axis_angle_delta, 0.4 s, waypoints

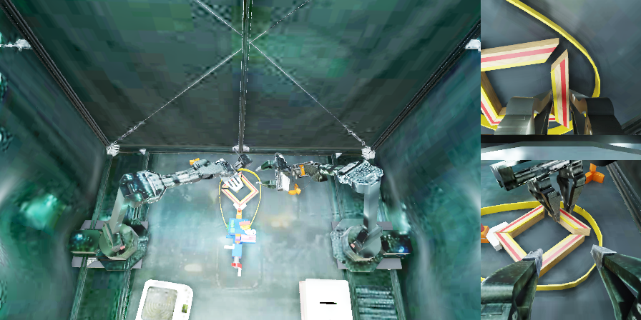R 274 -84 64, -3 94 -34, 100 3 0, 48. L 272 33 30, 19 -22 -96, 80 60 2, 18. Camera -226 20 1231, 44 -2 -90, 1 -100 2

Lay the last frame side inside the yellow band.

right position: 0.0 0.0 0.0; rotation: -0.06 0.17 0.98 0.1; gripper: 4.9
left position: -0.7 0.0 -1.0; rotation: 0.68 0.23 -0.70 1.2; gripper: 0.0
